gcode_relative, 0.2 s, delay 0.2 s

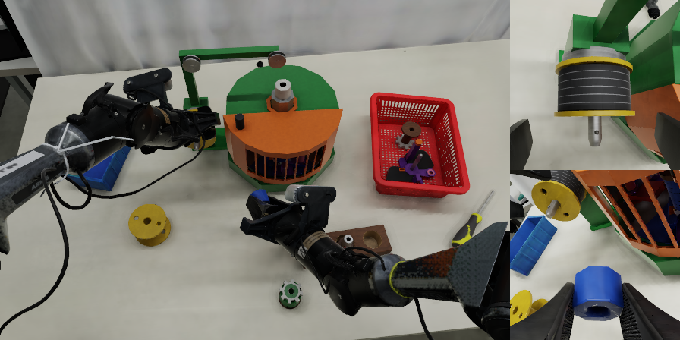R 283 7 111, 73 56 -40, 25 -76 -60, 30. L 410 141 152, 51 -19 -84, 7 -96 26, 86. Camera -6 8 716, 51 1 -86, -1 -100 -2

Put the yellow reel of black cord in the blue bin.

T1 G91 G1 X0.0 Y-0.2 Z0.5 A0.0 B0.0 C0.0 S18.8
T2 G91 G1 X-0.3 Y-0.4 Z-0.6 A0.0 B0.0 C0.0 S87.4
